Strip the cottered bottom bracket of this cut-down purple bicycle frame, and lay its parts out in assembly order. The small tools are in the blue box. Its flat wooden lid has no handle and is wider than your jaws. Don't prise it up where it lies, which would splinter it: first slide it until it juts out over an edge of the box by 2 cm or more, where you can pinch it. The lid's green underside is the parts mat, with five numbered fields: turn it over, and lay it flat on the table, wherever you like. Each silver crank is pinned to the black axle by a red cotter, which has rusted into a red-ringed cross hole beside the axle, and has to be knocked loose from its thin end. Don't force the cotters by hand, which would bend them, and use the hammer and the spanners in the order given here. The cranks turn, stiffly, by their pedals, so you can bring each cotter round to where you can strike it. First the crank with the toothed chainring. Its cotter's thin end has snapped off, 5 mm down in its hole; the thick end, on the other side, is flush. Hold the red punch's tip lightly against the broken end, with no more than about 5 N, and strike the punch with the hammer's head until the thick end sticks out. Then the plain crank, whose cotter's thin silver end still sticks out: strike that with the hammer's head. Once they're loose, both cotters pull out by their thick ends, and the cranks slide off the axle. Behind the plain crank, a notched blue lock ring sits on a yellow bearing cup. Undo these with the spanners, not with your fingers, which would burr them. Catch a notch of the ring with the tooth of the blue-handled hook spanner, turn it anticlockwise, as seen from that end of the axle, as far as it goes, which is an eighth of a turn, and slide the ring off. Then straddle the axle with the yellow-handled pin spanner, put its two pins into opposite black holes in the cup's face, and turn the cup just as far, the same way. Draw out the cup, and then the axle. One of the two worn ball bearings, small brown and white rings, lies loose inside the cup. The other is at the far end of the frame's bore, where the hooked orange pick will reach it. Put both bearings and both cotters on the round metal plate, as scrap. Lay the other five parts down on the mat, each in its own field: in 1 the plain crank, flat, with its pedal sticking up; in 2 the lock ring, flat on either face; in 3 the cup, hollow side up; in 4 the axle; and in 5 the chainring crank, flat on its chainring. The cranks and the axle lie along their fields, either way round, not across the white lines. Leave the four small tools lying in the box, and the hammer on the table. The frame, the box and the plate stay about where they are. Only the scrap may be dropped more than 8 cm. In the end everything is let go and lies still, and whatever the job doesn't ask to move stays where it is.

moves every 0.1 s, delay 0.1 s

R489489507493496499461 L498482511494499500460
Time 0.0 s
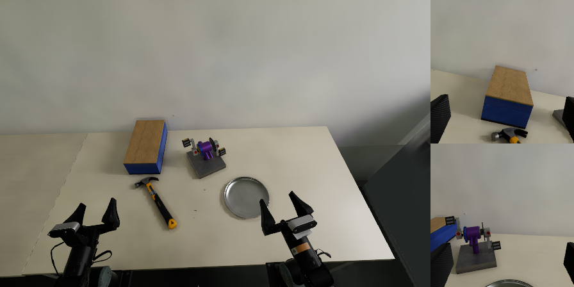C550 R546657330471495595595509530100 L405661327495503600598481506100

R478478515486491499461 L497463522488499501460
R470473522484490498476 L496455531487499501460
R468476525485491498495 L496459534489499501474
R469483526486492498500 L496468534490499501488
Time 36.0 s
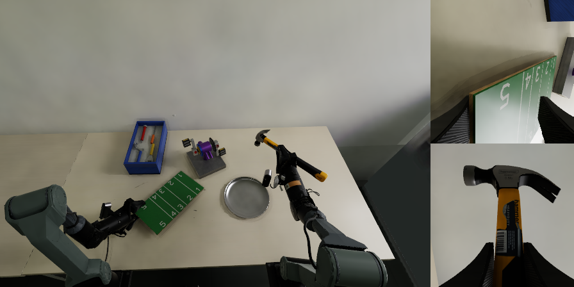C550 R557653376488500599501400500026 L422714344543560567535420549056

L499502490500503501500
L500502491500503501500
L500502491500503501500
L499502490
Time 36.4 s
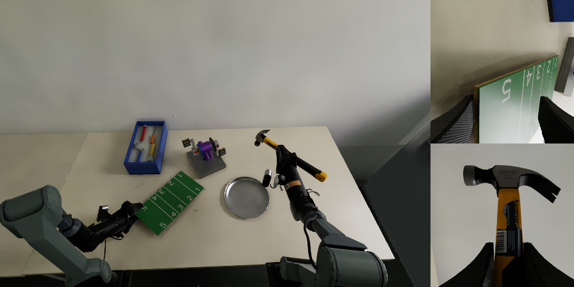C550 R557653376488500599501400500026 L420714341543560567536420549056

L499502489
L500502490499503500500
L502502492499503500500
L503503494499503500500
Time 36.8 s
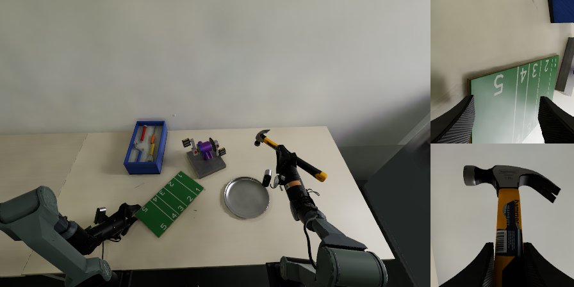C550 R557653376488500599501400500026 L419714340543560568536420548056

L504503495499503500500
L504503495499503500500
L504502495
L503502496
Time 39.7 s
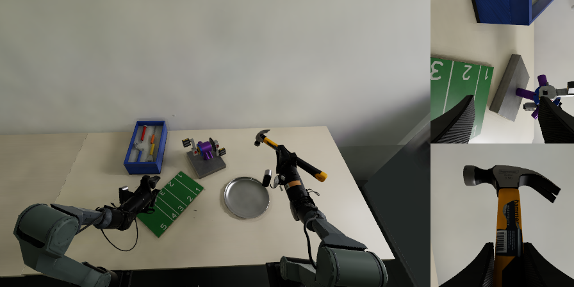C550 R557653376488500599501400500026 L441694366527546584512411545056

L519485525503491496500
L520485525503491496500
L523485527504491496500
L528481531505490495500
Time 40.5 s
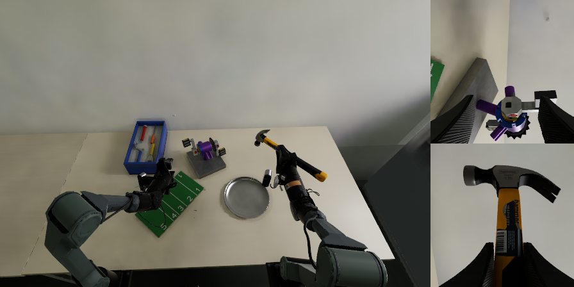C550 R557653376488500599501400500026 L454687382513539591497408540056

L520482523505492496500
L517484519504493497500
L516485517504493497500
L515485517504494497500
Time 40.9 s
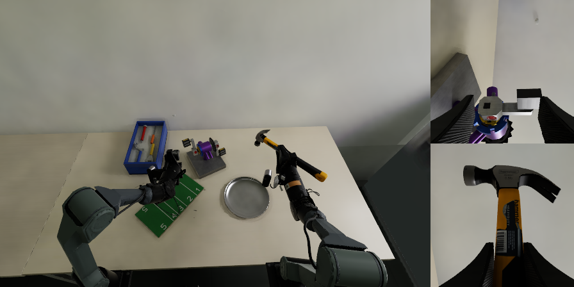C550 R557653376488500599501400500026 L460683390506536593490408537056

L513486514504495498500
L511487512504495498500
L510488509504496498500
L509489508503497498500
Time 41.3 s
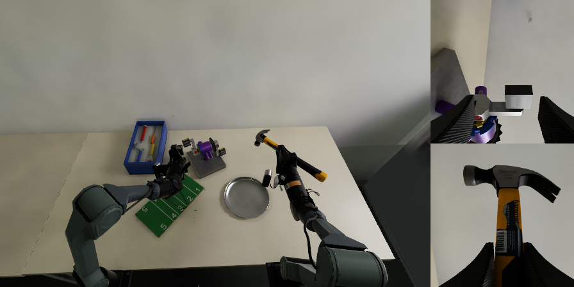C550 R557653376488500599501400500026 L463681394502534594486407534056

L509489507503497499500
L509489508503497499500
L509489507503497499500
L507491505503498499500
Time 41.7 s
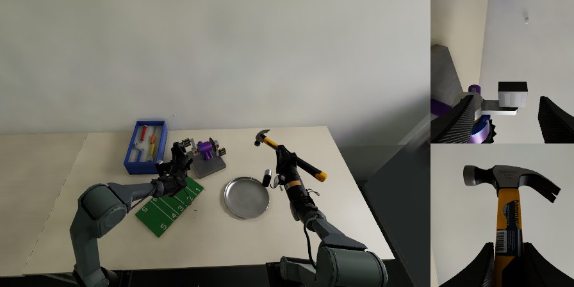C550 R557653376488500599501400500026 L465680397500533594485407532056

L505492503502498499500
L504492502
L504492501
L504493501
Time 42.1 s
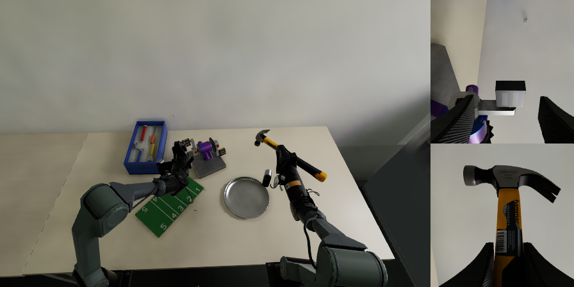C550 R557653376488500599501400500026 L465680397498533594484407532056

L504493501
L503494501
L501496501
hold
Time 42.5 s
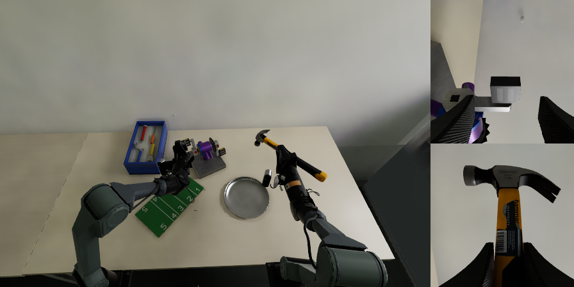C550 R557653376488500599501400500026 L466678398498531595483406531056

hold
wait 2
L502503509500501499500
L503506516
L502507518
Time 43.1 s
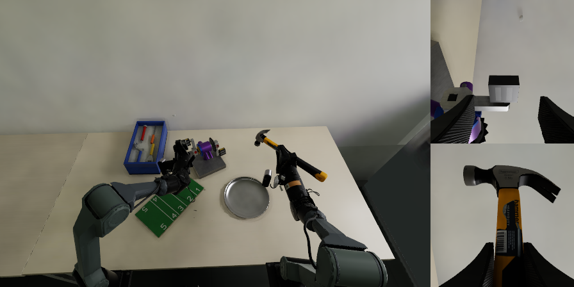C550 R557653376488500599501400500026 L467678400498531595483406530056

L501507518
L500506516
L500505514
L500504510
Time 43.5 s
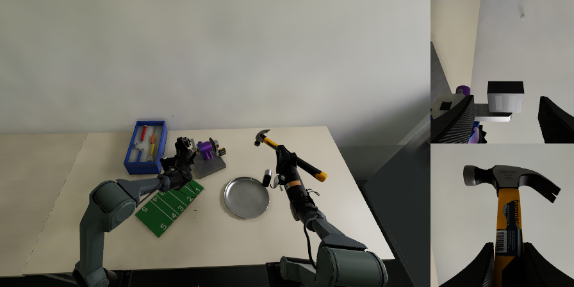C550 R557653376488500599501400500026 L467680405498531595483406530056

L500503509
L501503509
L500503509
L500503508
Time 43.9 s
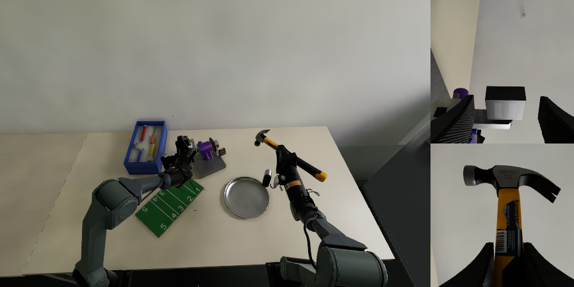C550 R557653376488500599501400500026 L467681407498531595482406530056

L500504508
L500503506
L500502504
L500501502
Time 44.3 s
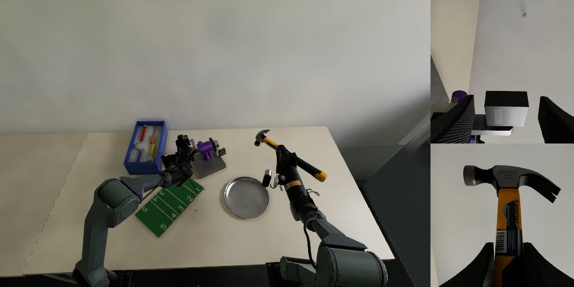C550 R557653376488500599501400500026 L467682408498531595482406530056

hold
hold
L500501502
hold
hold
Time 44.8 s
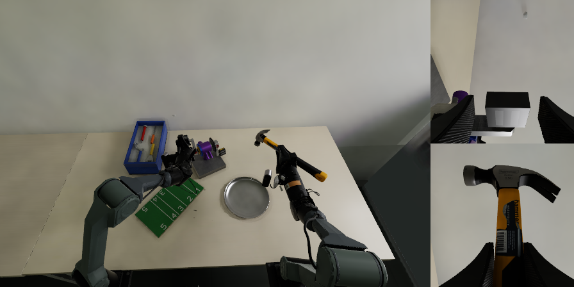C550 R557653376488500599501400500026 L467682409499531595483406531056

L500500500500501500460
L500499500500501500460
L499500500500500499460
L499500499500500499470
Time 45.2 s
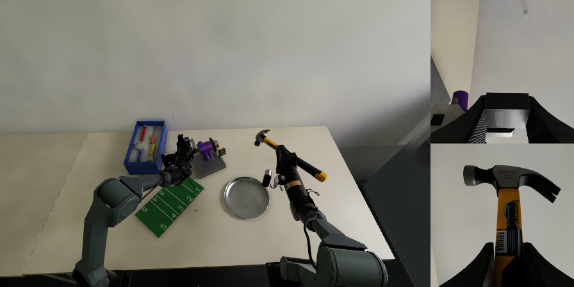C550 R557653376488500599501400500026 L467682409500531595483406531031

L499500499500500499470
L499500499500500499470
hold
hold
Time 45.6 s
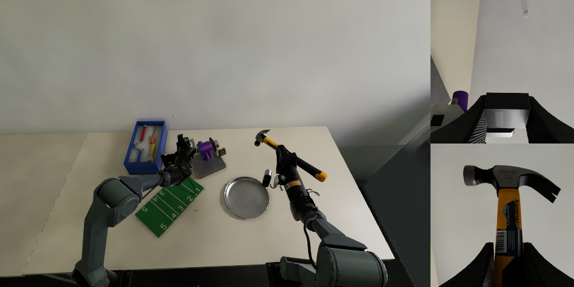C550 R557653376488500599501400500026 L467682409500531595483406531031

hold
hold
L498502504
L496504509
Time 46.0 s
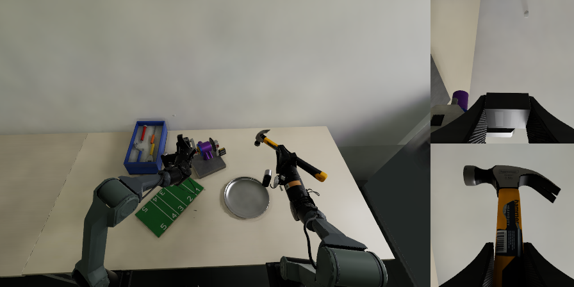C550 R557653376488500599501400500026 L467682409500531595482407531031

L493508514
L491511518
L490517519
L490524520
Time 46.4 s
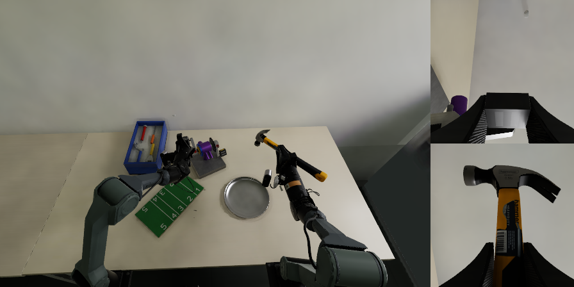C550 R557653376488500599501400500026 L466683412502531595483406531031

L490528519
L491531516500498500490
L494526510
L496525506
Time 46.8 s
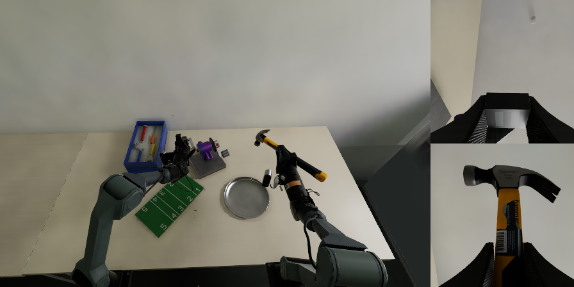C550 R557653376488500599501400500026 L464690417501530596484406529031

L497525504
L497526503
L498526502
L499526501497499499490
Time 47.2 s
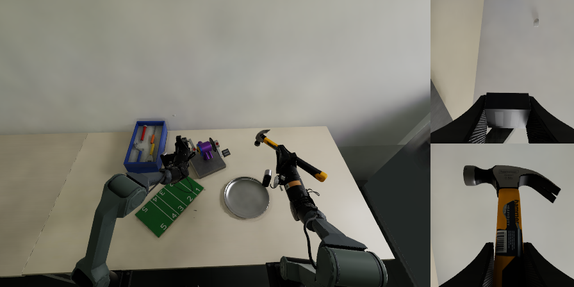C550 R557653375488500599501400500026 L463692418500528596484405527031

L500526499496499499490
L502527498496500499490
L503528497496500499490
L503527497496500499490
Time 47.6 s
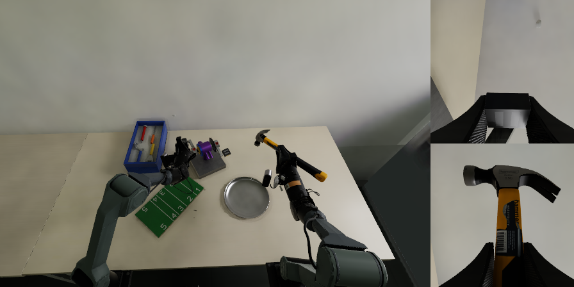C550 R557653375488500599501400500026 L463693418500527596484405527031

L502525497495500499490
L501524497495499499490
L501524497495499499490
L501524497495500499490
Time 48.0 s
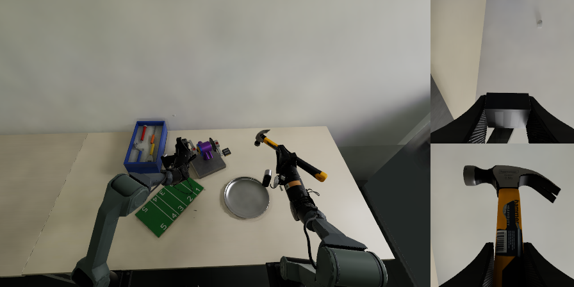C550 R557653375488500599501400500026 L463694418500526596485405526031

L501523497495500499490
L501520497496500499490
L501515497496500499490
L501510497
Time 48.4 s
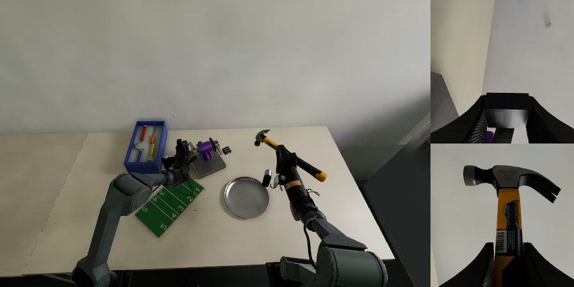C550 R557653375488500599501400500026 L463698418500528596483406528031

L501505498
L500504498
L500504498
L500503499499500500528
L500503499499500500528
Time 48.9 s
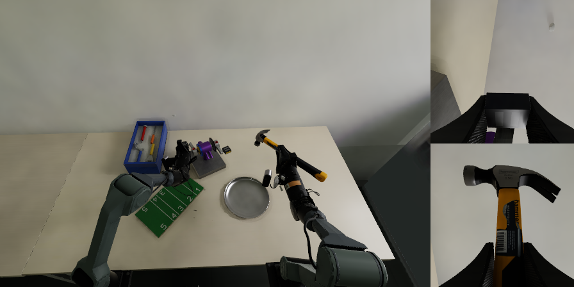C550 R557653375488500599501400500026 L463699418500529596483406529035

L500502499499500501522
L499495500
L499493501
L499493501
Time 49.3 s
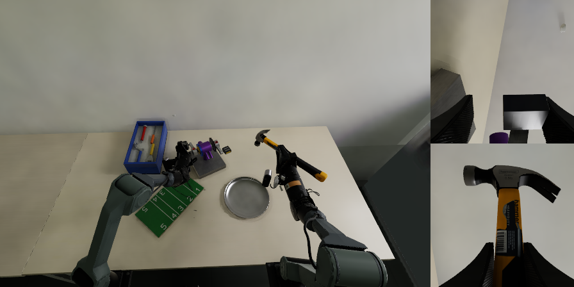C550 R557653375488500599501400500026 L464702417501532595483407532058

L499494501
L499494501
L499494501
L499495501
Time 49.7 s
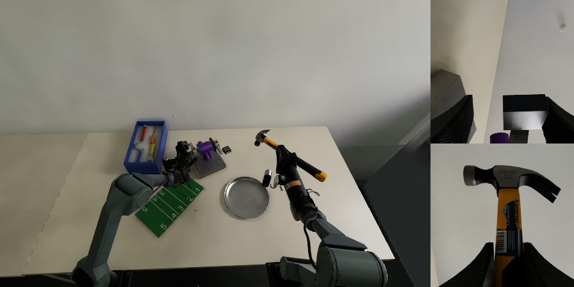C550 R557653375488500599501400500026 L463702417500532595484407532058

L500495501
L500495501
L500496501
L500496501
L500496501
L500496501
L500497501
L500497501
L500497501
L500497501
L500497501
L500498501
L500498501
L500498501
L500498501
L500498501
L500498501
hold
L500498501
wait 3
L500495491
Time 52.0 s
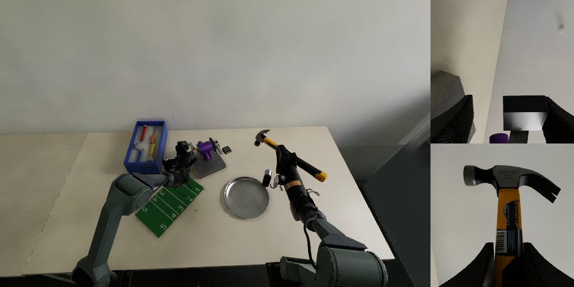C550 R557653375488500599501400500026 L463702417500532595484407531058

L500492482
L500492475
L502494471
L489491479497504505500
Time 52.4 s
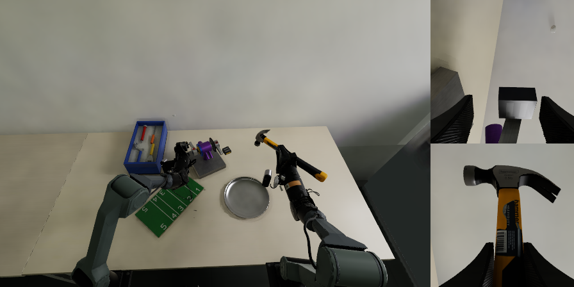C550 R557653375488500599501400500026 L463698412500531595483406530058

L476486487494508511500
L478489494494508511500
L475492496493510514500
L474494493492512517500
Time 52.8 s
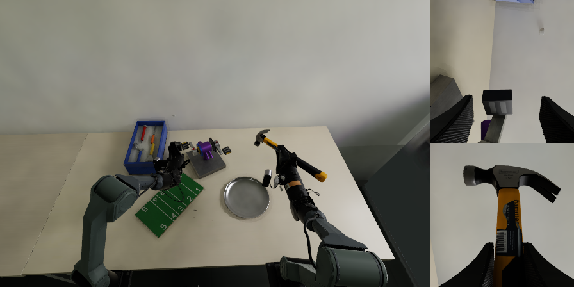C550 R557653375488500599501400500026 L457692408502534594492406534058

L473496492490515520500
L471496493490516521500
L472498496490516521500
L474500498490516521500
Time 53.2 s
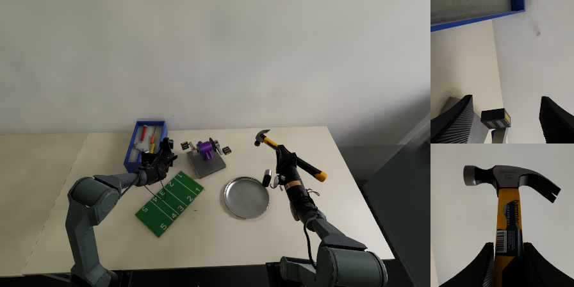C550 R557653375488500599501400500026 L446687407509544589518411542058

L475502501491516521500
L475502504492517521500
L476501508493517520500
L475501510493516521500
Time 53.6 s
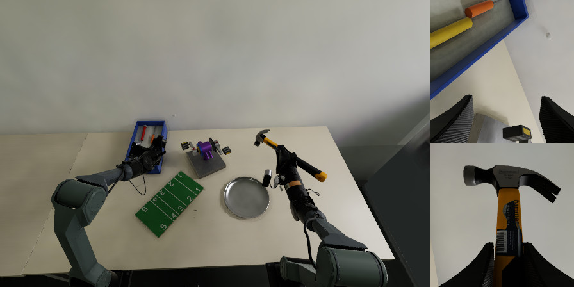C550 R557653375488500599501400500026 L437688408513554583543422545058

L475502511493516521500
L475503512493516521500
L475507514493515521500
L475511514493516521500
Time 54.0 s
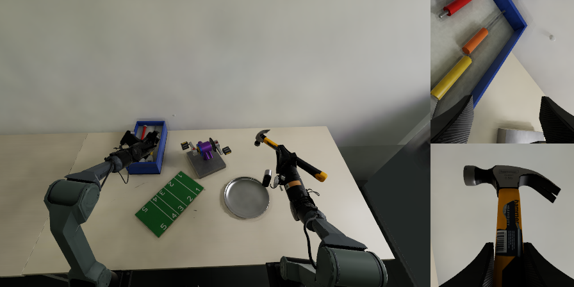C550 R557653375488500599501400500026 L428685412514561578566436539058

L476513517493515521500
L476513519493516521500
L477512522493515521500
L477512525494515522500
